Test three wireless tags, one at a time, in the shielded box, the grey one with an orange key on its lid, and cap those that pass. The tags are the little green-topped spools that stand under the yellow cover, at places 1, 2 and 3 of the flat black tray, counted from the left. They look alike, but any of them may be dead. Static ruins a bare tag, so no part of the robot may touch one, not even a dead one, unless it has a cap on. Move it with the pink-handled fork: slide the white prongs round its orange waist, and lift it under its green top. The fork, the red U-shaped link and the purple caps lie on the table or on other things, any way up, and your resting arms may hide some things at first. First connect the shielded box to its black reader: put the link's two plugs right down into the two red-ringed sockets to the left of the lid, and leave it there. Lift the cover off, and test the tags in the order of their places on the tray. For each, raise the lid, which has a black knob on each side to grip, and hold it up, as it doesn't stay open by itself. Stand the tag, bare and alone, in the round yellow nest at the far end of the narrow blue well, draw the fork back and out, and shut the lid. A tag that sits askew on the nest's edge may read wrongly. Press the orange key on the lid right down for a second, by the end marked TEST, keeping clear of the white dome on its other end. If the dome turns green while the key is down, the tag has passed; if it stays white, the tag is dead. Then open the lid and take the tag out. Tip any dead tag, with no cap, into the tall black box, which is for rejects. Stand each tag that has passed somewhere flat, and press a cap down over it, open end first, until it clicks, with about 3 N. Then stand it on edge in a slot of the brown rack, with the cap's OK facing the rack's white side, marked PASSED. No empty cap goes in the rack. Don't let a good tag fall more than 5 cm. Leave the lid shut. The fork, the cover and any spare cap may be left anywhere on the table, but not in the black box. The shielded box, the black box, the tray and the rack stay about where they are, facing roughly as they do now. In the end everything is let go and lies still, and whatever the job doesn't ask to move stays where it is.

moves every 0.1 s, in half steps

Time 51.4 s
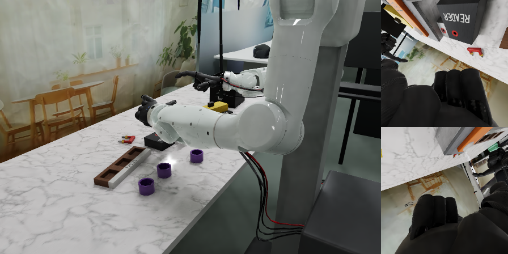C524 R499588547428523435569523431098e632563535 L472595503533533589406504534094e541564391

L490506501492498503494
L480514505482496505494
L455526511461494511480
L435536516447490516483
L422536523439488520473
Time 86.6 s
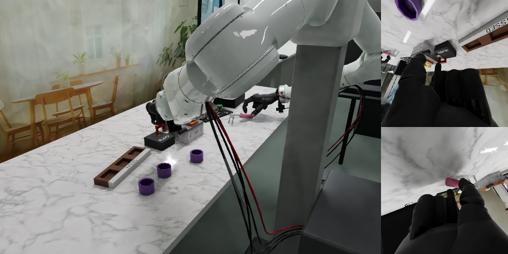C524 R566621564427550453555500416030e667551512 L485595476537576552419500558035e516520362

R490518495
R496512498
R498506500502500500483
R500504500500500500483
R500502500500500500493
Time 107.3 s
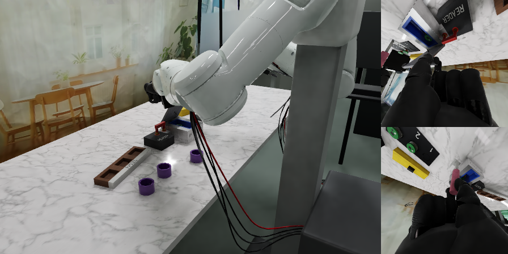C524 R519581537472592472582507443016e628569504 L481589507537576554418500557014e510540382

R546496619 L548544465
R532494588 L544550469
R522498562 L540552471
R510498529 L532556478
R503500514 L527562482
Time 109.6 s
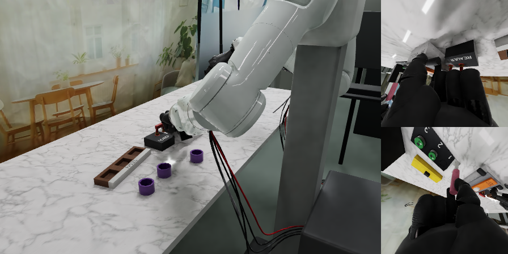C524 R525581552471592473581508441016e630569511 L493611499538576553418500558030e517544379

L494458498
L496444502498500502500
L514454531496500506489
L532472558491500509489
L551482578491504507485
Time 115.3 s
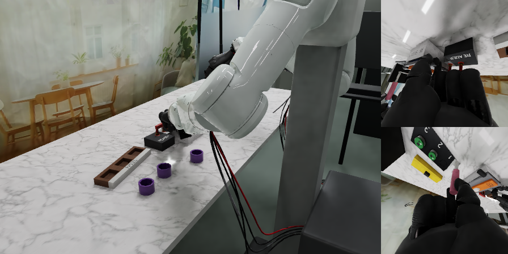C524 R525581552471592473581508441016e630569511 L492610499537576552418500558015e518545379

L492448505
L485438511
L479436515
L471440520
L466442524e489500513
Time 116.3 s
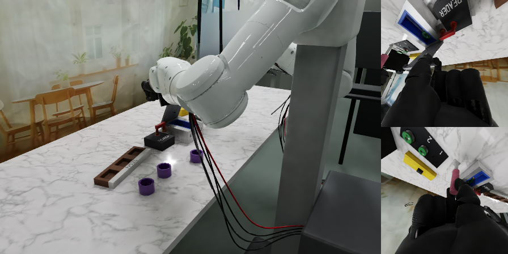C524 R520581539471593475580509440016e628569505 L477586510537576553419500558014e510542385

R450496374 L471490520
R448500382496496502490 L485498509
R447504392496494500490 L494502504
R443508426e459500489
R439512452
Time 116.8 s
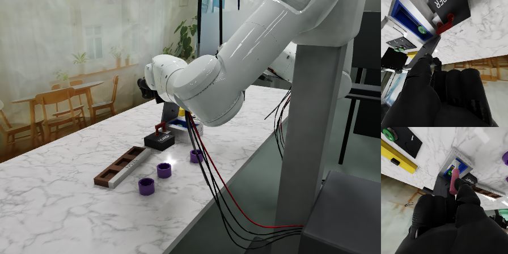C524 R507582517472592473581508442016e620569498 L474585512537576553419500558014e509543388

R453512477
R467508486
R484502495
R494500496
R498498496
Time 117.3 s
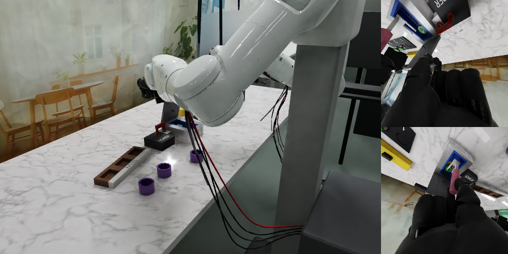C524 R501583514472592473581508442016e615569498 L474585512537576553419500558014e509543388

hold
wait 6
R500512500
R502524500
R504546502
R506562502
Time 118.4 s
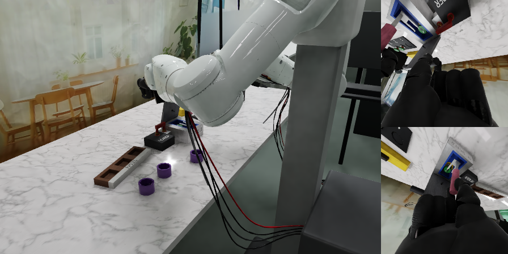C524 R501588514471592473581509442016e617569498 L474585512537576553419500558014e509543388

R508556503
R506542502 L502502498500500500504
R498522506
R491512511500500500490
R479504519504500504490
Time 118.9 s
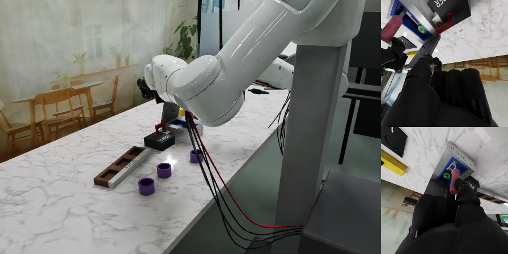C524 R500596515471592473581509443016e618569499 L474585512537576553418499558014e509543388

R472502522506500506490
R477502520504500506490
R483502519
R491502511
R498500506
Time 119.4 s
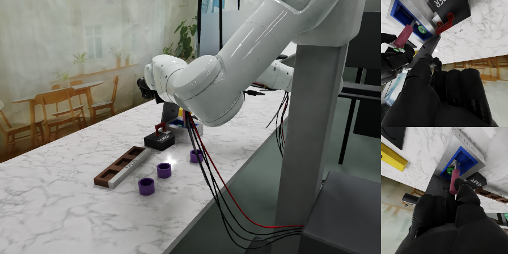C524 R495596518468592475581512443016e615569501 L474585512537576553418499558014e509543388

R500494502502500502490
R500490502
R504480498
R508476495
R519472485
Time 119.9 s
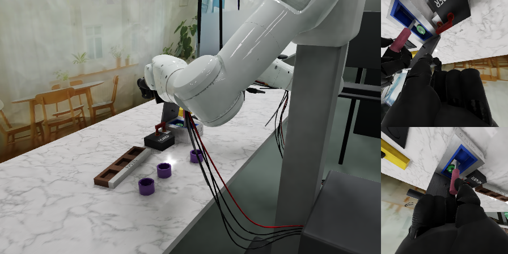C524 R496592518468592476581514443016e616569501 L474585512537576553418499558014e509543388

R528474478
R523460480
R517446487
R509448493
R502460496
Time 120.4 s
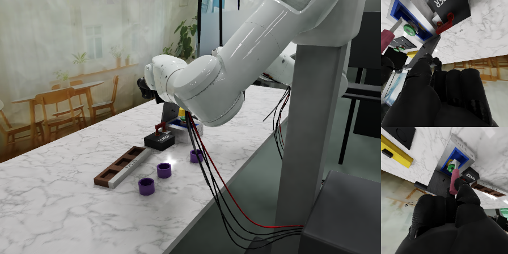C524 R501583514468592476581513443016e617569498 L474585512537576553418499558014e509543388

R500478498
R500490500
R500498500
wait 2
R513494493
R523492484
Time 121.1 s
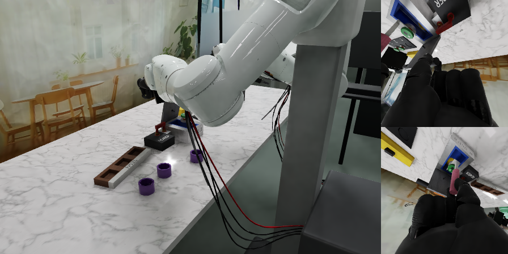C524 R502580514467591476581514443016e618569499 L474585512537576553418499558014e509543388

R540492475500490500490
R552490469498480500490
R556494478500464498490
R551498487500454498490
R548500501502454498490
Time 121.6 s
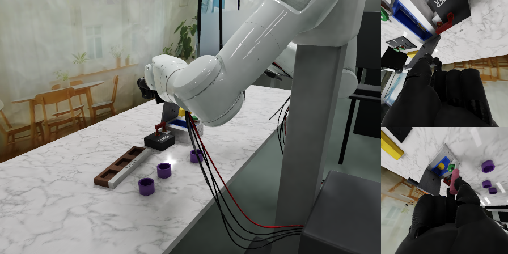C524 R514579506477591466594512469016e629569505 L474585512537576553418499558014e509543388

R548500501502456500490
R546502501502456500490
R546504501502454498490
R544534501502456500490
R540564503504458500490
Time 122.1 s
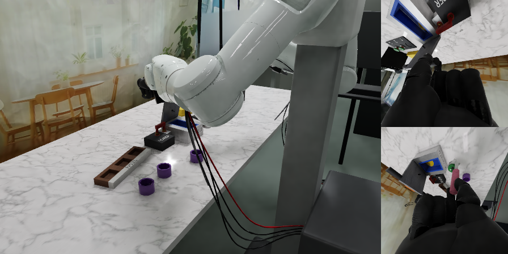C524 R525582504492591460598514511016e636567518 L474585512537576553418499558014e509543388

R534586500502468494490e529478568
R522582501501480492490e516480565
R508562501503490492490
R498540500503496492490
R494518498500500494490
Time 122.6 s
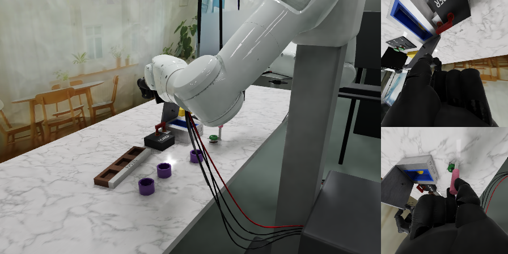C524 R528597504502592461597508524016e639564528 L474585512537576553418499558014e509543388

R496512500e490494527
R508506501e508486535
R522504507
R536500508
R547500511
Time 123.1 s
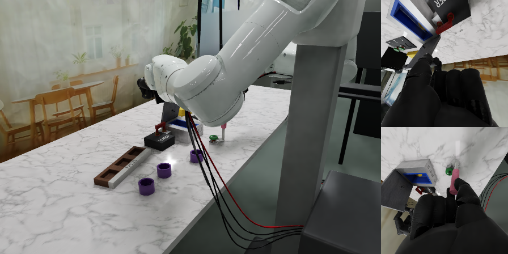C524 R533598505503592461597507524016e642561533 L474585512537576553418499558014e509543388

R543502511
R531500510e531476522
R518482507e514482525
R512466503
R504456502
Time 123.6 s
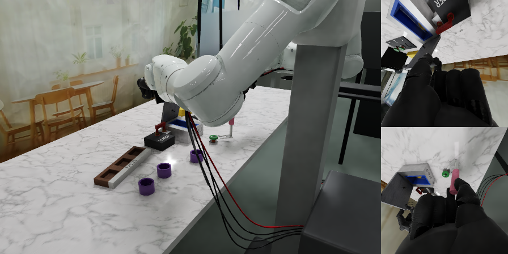C524 R538595506503592461597507524016e649557536 L474585512537576553418499558014e509543388

R504456504
R502472504
R498488504
R498498504
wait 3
R499498520500506500490
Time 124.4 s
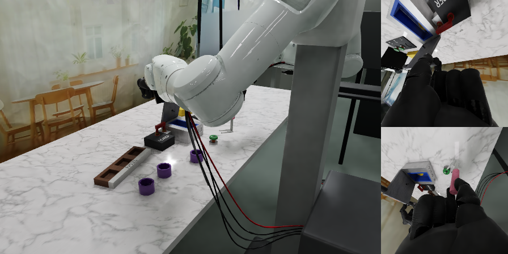C524 R539589507503592461597507523016e649556538 L474585512537576553418499558014e509543388

R500498536500512500490
R503500572500524498490
R503500598500534498490
R504502621502542500490
R506502623500544500490
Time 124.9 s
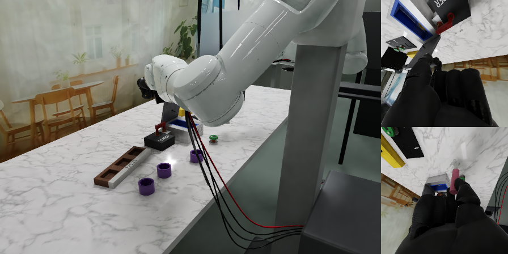C524 R538588528492592462600507497016e654553538 L474585512537576553418499558014e509543388

R508502625500544498490
R505500627500542498490
R503500627500542500490
R503500627500544500490
R504502617500540500490
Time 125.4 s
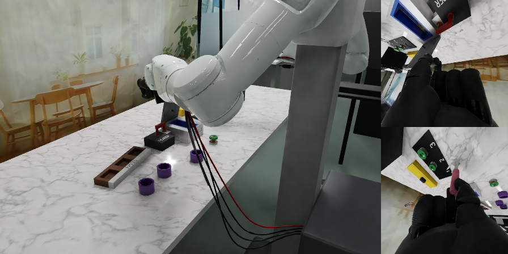C524 R539588559479592467592507460016e655553537 L474585512537576553418499558014e509543388

R501504606500536500490
R500512562500522500490
R501518522500508500490e498498504
R500514500e504496504
R502510498
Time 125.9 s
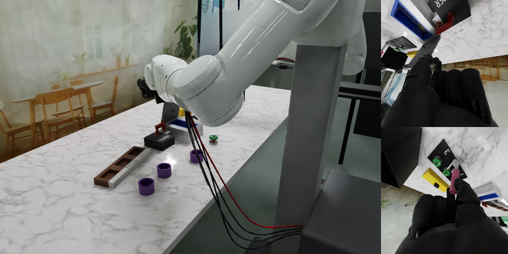C524 R539590570474592470585507449016e654553537 L474585512537576553418499558014e509543388

R502506498
R502504498
R502504498
R502504498
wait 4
R498512502
R494524502
R494528502
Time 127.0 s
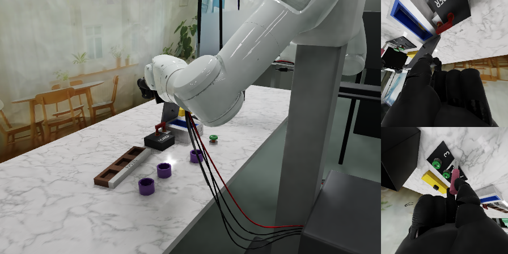C524 R539594570475592470585507449016e653554537 L474585512537576553418499558014e509543388

R492526501
R487516507
R481506509
R471498516502500504490
R465498520
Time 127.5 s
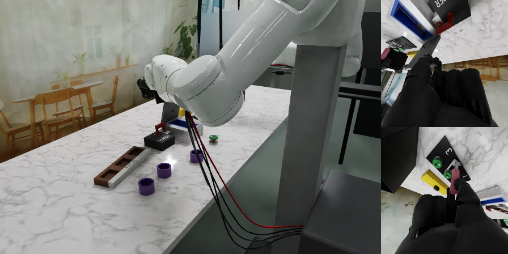C524 R535597573474592470585508449016e650555538 L474585512537576553418499558014e509543388

R469498518
R473498514502500502490
R485498507
R494498502
R498494500
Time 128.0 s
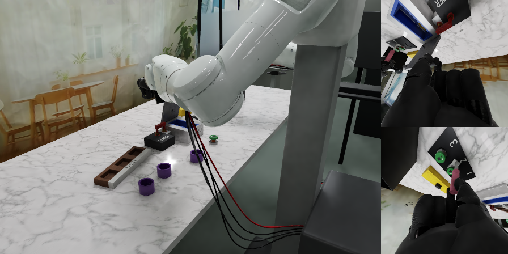C524 R531597575473592471585509449016e646556540 L474585512537576553418499558014e509543388

R500490498502500504490
R502478496504500506490
R506468496504502506490
R505452490
R503442484
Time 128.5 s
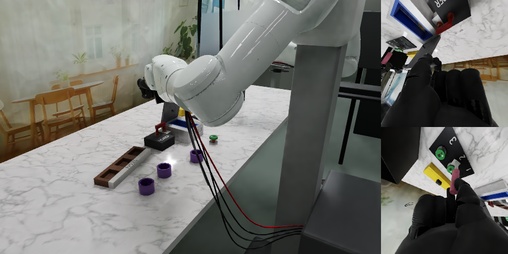C524 R532590573471592473585512448016e648556538 L474585512537576553418499558014e509543388

R481450451
R465464421502502502490
R449474392500502504490
R446476386
R444478380498500504490
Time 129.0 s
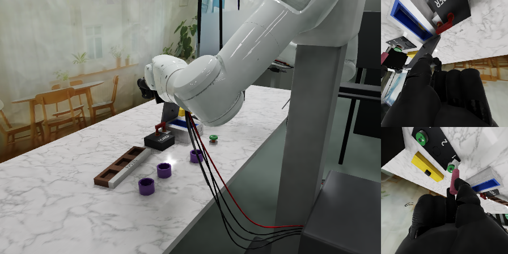C524 R524584553469592475583513445016e642561533 L474585512537576553418499558014e509543388

R444478382498502502490
R444478380
R444476380498500504490
R443482392
R443488402498500502490e430516471
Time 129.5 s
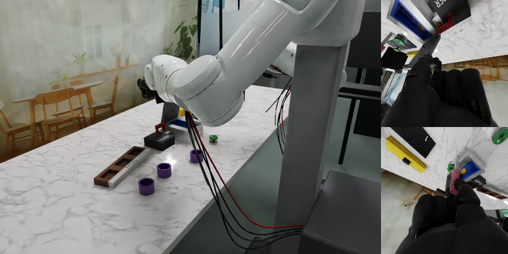C524 R512580528468592476581514443016e629567524 L474585512537576553418499558014e509543388

R443498424
R442502436
R457504459
R470502474
R485500491
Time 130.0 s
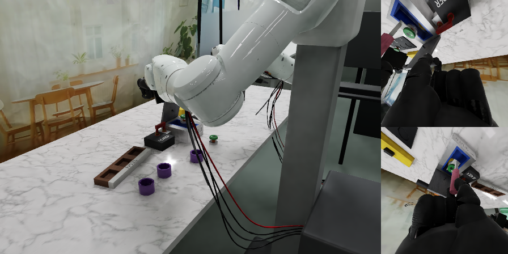C524 R501582515468592476581513443016e616569519 L474585512537576553418499558014e509543388

R494498496
hold
R498496500
R498496500
R498496500
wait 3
R498510502
R496522504
R489538509
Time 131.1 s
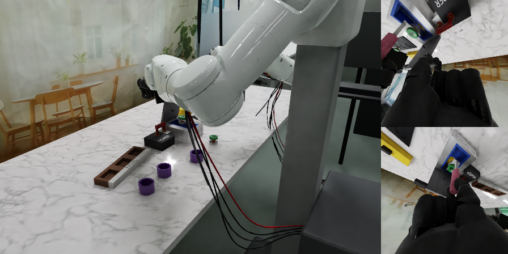C524 R499583515467591476581514443016e616569519 L474585512537576553418499558014e509543388

R485550513
R483544517
R481534519
R485518513
R493514508
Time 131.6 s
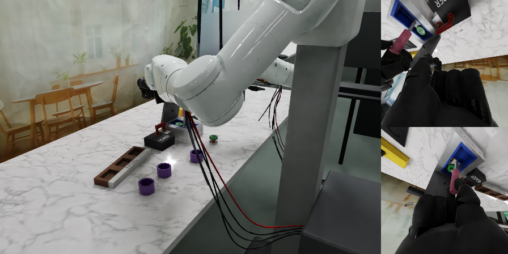C524 R495591518468591476581513443016e615569519 L474585512537576553418499558014e509543388

R498506502
hold
hold
hold
R500504502
R498508504
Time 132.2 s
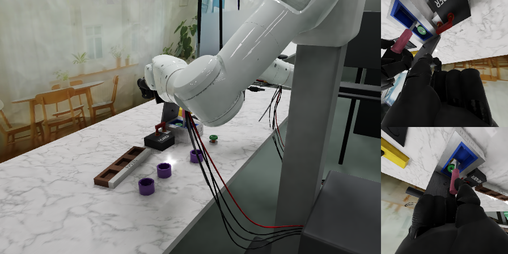C524 R495592518468591476581514443016e614569519 L474585512537576553418499558014e509543388

R498512504498500500490
R500514502
R500514502
R500516500498500498490
R508512497498500496490
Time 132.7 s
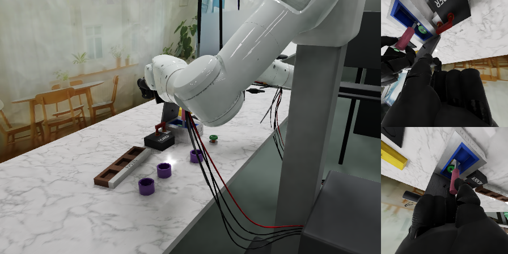C524 R494595519468591474581512443016e615569519 L474585512537576553418499558014e509543388

R515506491498500496490
R523500484496500494490
R532500478496500494490
R527498480496500496490
R523502482496500496490
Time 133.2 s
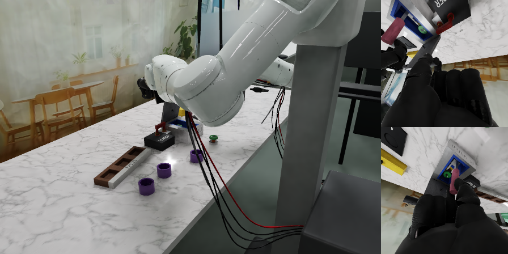C524 R499595515472592472581508442016e617569518 L474585512537576553418499558014e509543388

R511502491
R504502496
hold
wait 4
R502492498
R502482498
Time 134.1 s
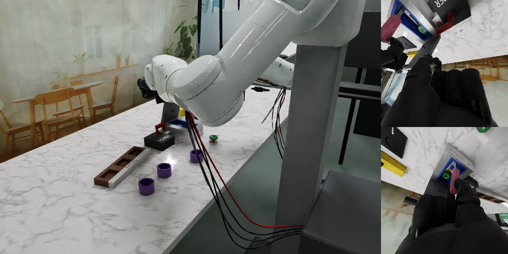C524 R501594514473592471581506442016e618569518 L474585512537576553419499558014e509543388

R500458498
R500438500
R526434508
R555444520
R568468557 L511506493
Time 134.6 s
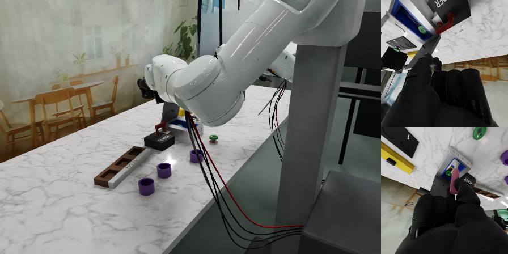C524 R508582517473592471582506443016e621568521 L474585512537576553418499558014e510543387

R564484587 L519508487
R554492614 L534518474
R550496622 L546526467
R546496621 L551538463
R544496617 L548544465
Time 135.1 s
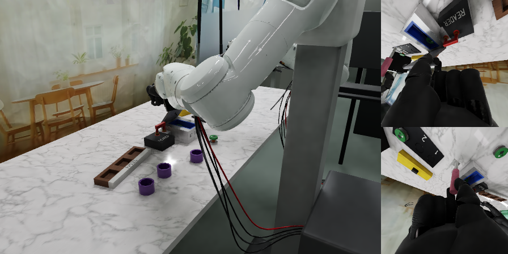C524 R520581539473592470582506443016e635564530 L482590506537576553419499558014e513542381

R532496586 L544552469
R524500562 L538556473
R512502527 L530558478
R505502514 L523562482
L515558489
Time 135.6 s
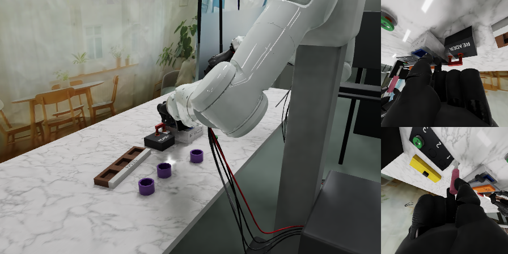C524 R525580552473592471581506442016e640561534 L491605500537576553419499558014e518544378

L509554493
L504536496
L500522498
L500510500500500500514
L500504500500500500509
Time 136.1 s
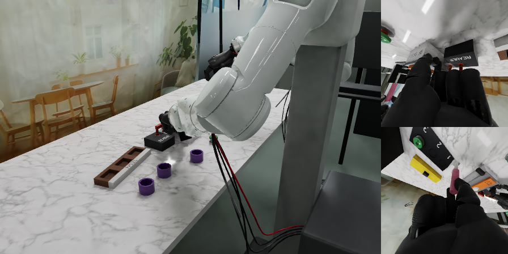C524 R525580552473592471581506442016e640561534 L492612499537576553418500558017e519546379

L498500502
L498496504
L498496504
L498496502
L498496502502500500515
L498496502500500500515
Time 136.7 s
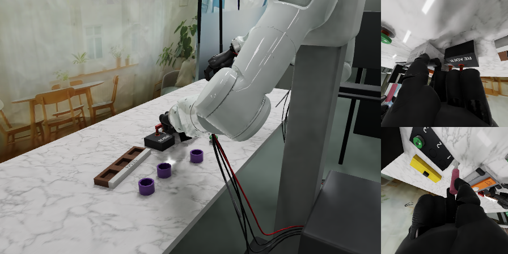C524 R525580552473592471581506442016e640561534 L492613499538576553419500558027e519546379

L498498500500500500508
hold
hold
hold
L498488498
